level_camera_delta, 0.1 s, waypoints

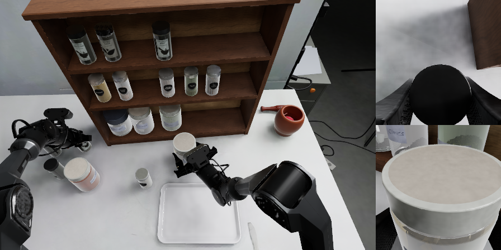R -22 705 394, -53 31 79, 83 0 56, 79. L -408 675 428, 5 86 51, 100 -5 -1, 43. Camera 778, -2 81 58, 100 2 0

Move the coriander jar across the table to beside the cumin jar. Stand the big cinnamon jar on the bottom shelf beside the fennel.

R510483509503513502459 L519487484501499499457
